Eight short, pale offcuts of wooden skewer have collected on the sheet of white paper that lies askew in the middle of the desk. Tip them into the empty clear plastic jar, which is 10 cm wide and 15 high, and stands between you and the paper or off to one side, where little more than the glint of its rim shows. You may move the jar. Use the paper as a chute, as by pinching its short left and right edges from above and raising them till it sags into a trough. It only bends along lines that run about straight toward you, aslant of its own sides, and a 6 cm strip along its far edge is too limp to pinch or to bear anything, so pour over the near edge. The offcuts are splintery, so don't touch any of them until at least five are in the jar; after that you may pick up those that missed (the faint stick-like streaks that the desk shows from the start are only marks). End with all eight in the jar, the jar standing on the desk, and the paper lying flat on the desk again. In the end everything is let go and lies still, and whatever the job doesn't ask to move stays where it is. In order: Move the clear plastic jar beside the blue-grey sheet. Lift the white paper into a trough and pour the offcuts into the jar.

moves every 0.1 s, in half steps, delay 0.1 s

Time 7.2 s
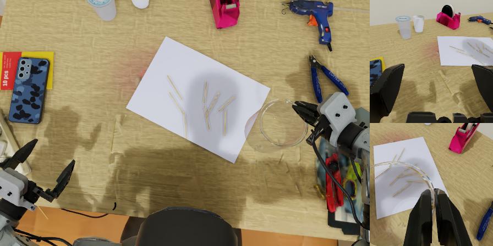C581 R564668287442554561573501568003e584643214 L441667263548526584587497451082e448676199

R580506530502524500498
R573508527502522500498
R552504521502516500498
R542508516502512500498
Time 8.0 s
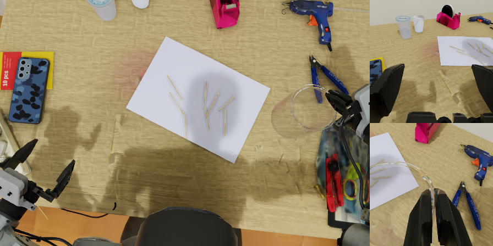C581 R583672294455554571585501553003e582645220 L441667263548526584587497451082e448676199

R513500507
R507498507
R507500507
R507502507502502500498
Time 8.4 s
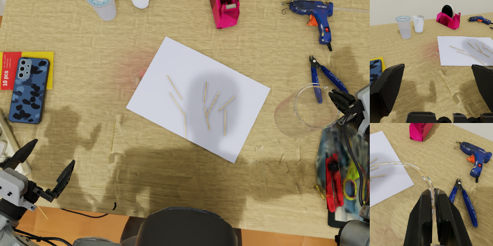C581 R585674294457554572586501551003e582646221 L441667263548526584587497451082e448676199

R507504507
R507504507
R505500508
R502500504
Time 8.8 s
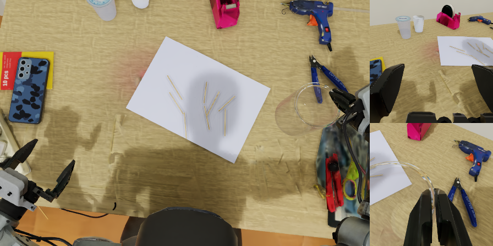C581 R586676295457554573586501550003e581646222 L441667263548526584587497451082e448676199

hold
hold
hold
R500496502502502500534
R500494502502502500534
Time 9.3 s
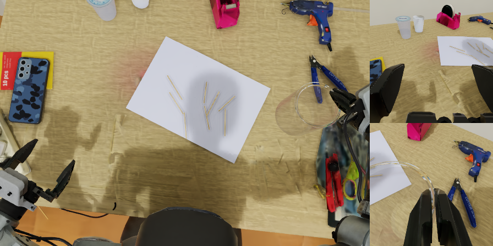C581 R587676295457553573586501550007e581646222 L441667263548526584587497451082e448676199

R498472500500500502524
R498448502502500502506
R490434505508506503500
R479434506513514507500
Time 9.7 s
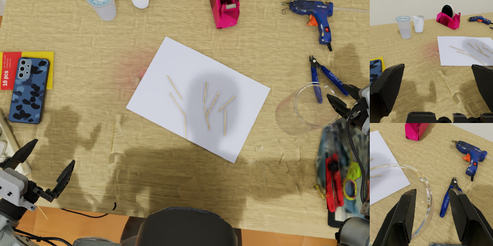C581 R587672295459555573587500549036e582645221 L441667263548526584587497451082e448676199

R465448510517524510500
R459458512521528512500
R449466515523532512500
R448464518525534511500
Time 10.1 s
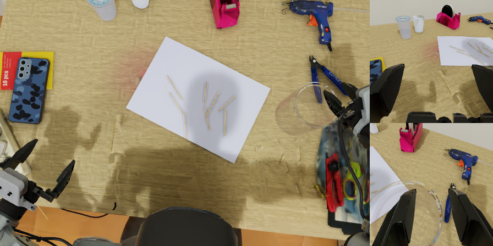C581 R583668295469548582594501534036e583646215 L441667263548526584587497451082e448676199

R441466516523532510500
R441470512521532508500
R433476511517528506500
R429484509513526505500
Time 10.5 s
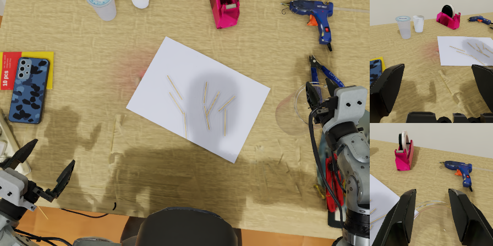C581 R571665298487536592599504512036e579655213 L441667263548526584587497451082e448676199

R422494506506524501500
R418508503500520500500
R441508498500512498500
R449524493496512496500
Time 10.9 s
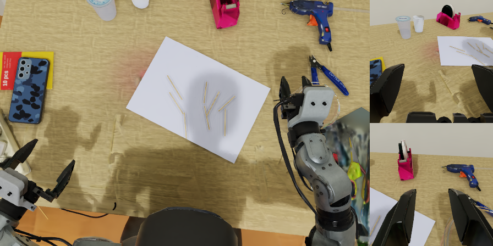C581 R560665300499533594600505500036e574663217 L441667263548526584587497451082e448676199

R448540487491516495500
R442542488492516497500
R460552482490518497500
R475562476490522497500
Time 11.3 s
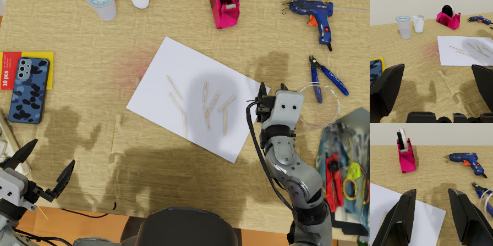C581 R552673298509539592599504489036e567669220 L441667263548526584587497451082e448676199

R481570472488524497500
R487570471490526499500
R495572470490526501500
R499568472492524501500
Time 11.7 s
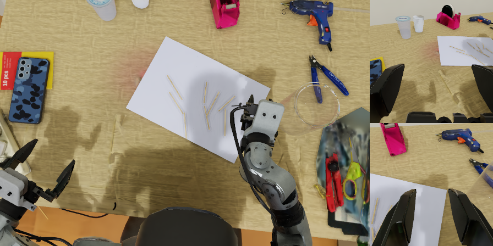C581 R550686293523547585596502473036e560674217 L441667263548526584587497451082e448676199

R496544482496514500500
R497534486498512500500
R497532486498510502500
R495532486496510502500
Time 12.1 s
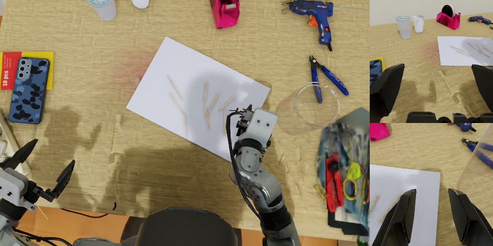C581 R551695289532550580593500462036e556677213 L441667263548526584587497451082e448676199

R495524490498508502500
R493520491498506502500
R491512493
R489508495
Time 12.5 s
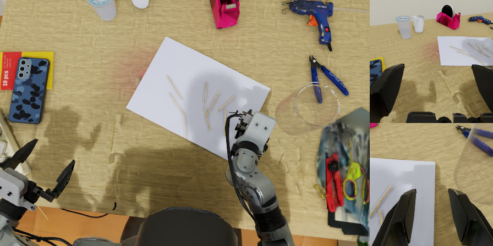C581 R552700287537553577590500457036e554678211 L441667263548526584587497451082e448676199

R490510497500502502500
R489512495
R491512495500502502500
R491510495500502502500
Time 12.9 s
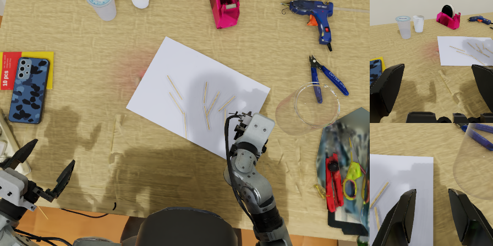C581 R552702286539553575589499454036e553678210 L441667263548526584587497451082e448676199

R490506497
R488502497
R488500499
R488498499
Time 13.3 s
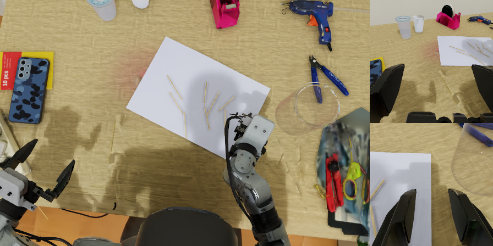C581 R552704285540554574588499453036e552679210 L441667263548526584587497451082e448676199

R488498501
R486498501
R490498501
R494496501
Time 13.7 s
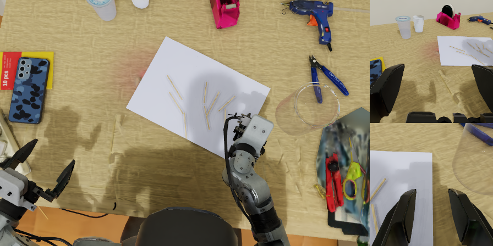C581 R552704285540554574588499453036e552679210 L441667263548526584587497451082e448676199

R496498500
hold
hold
hold
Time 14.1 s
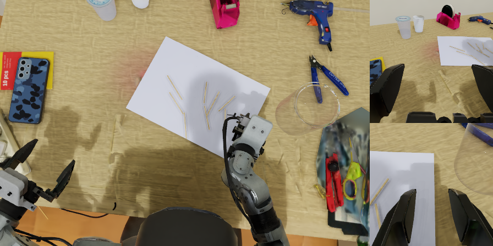C581 R551703285539554575589500454036e552679210 L441667263548526584587497451082e448676199

L500500504e500500502
L503500512502502498500e497502506
L509502525504504496500e495502513
L516504541505506493500e492502519
L524504554505508491500e489504525
L533506565505508489500e487504532
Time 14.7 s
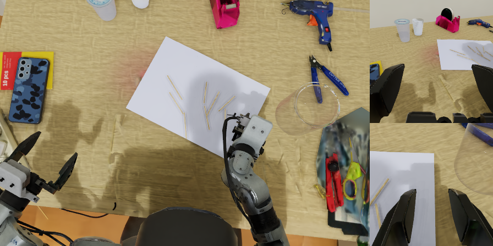C581 R551703285539554575589500454036e552679210 L443668268550522584586496449082e447677201

L542508572503510488500e486502536
L550512575501510488500e486502540
L558516578499510488500e486500544
L567522579495508488500e487500546
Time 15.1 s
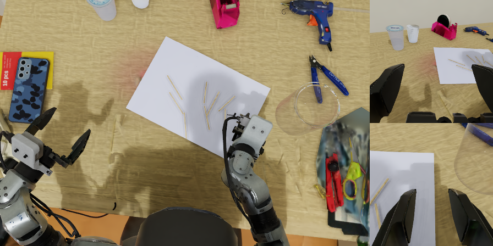C581 R551703285539554575589500454036e552679210 L449669280555518581583491445082e444677208

L573528579493508491500e487496548
L578536572489508495500e487494550
L581542566486506499500e487492550
L580550558482504504500e489490549
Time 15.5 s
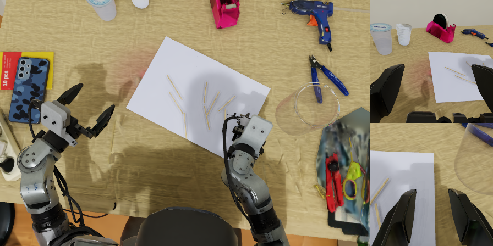C581 R551703285539554575589500454036e552679210 L463675296559521578581485443082e442676217

L575556548481502508500e491488547
L566562539481500514500e493486545
L555566530482498518500e492486543
L543568524482496522500e494484539
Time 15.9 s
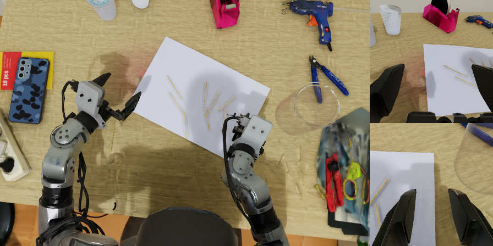C581 R551703285539554575589500454036e552679210 L473685302557533575582484445082e440675224

L530566517484492524500e494484537
L519562512485492526500e495484533
L509556509487492526500e495486529
L499544508490492523500e497486524
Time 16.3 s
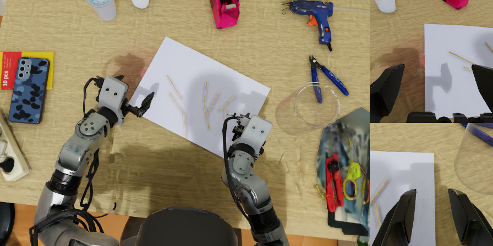C581 R551703285539554575589500454036e552679210 L478697305548549573586491449082e439672230

L494538505494492521500e496488519
L494522505497494514500e497490514
L497508508501496510500e499494510
L497496510e501496508
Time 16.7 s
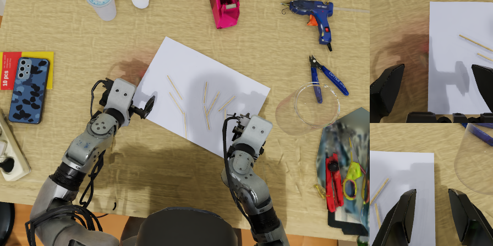C581 R551703285539554575589500454036e552679210 L477705304539559571588498453082e439670232

L499490512
L499486512
L499484512
L499484512
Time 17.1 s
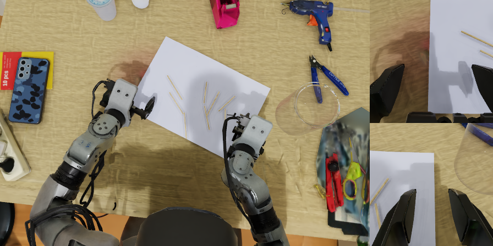C581 R551703285539554575589500454036e552679210 L477706304538560571589499453082e439670233

L499484512
L499486510
L499490506
L498494504
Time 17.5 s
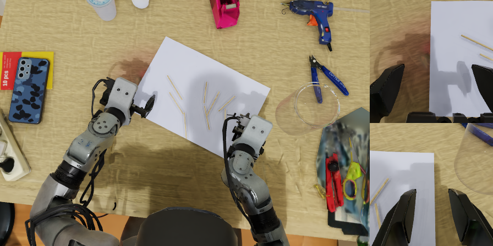C581 R551703285539554575589500454036e552679210 L477705305538559572589500454082e439670233

L500496502
hold
hold
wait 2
R500504500 L498506502500500500460
